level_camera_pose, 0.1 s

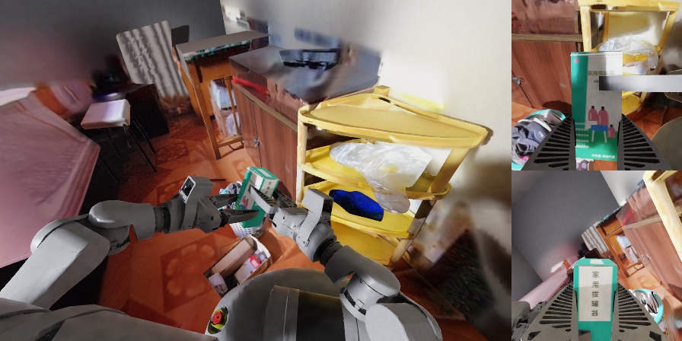R -33 430 424, -54 6 84, 72 55 42, 68. L -90 471 408, 66 54 53, 63 1 -78, 75. Base. Head 14 41. Camera 992, -8 64 77, 99 12 0
R492608356446506584572555542068 L477618352566554553563501422075 B500500500 E500500

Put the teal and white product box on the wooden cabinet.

R492608356446506584572555542050 L478618352566554553562500422050
